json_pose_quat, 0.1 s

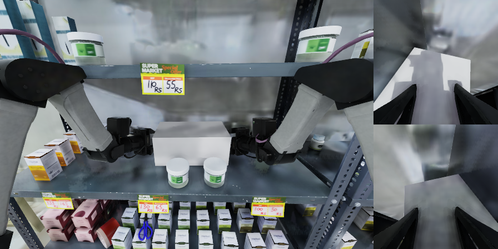R 506 -163 83, 86 45 -23, -26 0 -97, 54. L 495 162 82, 84 -47 -26, 30 0 95, 55. Camera -80 -4 377, 93 4 -37, 3 -100 -1
{"right": {"position": [0.506, -0.163, 0.083], "rotation": [0.548, -0.647, 0.444, -0.288], "gripper": 0.054}, "left": {"position": [0.495, 0.162, 0.082], "rotation": [0.546, 0.654, 0.452, 0.265], "gripper": 0.055}}

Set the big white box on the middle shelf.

{"right": {"position": [0.513, -0.192, 0.080], "rotation": [0.514, -0.622, 0.487, -0.335]}, "left": {"position": [0.505, 0.192, 0.079], "rotation": [0.508, 0.631, 0.491, 0.320], "gripper": 0.054}}
